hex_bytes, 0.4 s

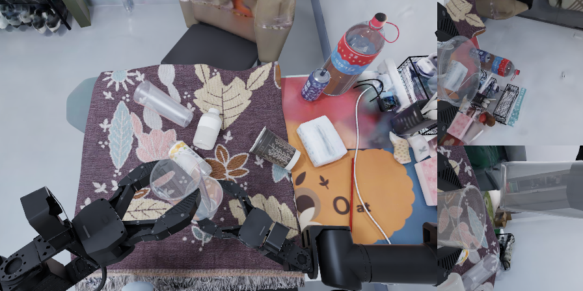R -38 619 84, -84 16 53, 54 9 83, 79. L -58 422 90, 76 23 61, 65 -33 -68, 79. Camera 761, 0 94 33, 100 0 0

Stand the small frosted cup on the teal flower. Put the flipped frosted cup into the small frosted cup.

7F776183E8D28FD6DB66F7CB8AA8036BF80FB5868E
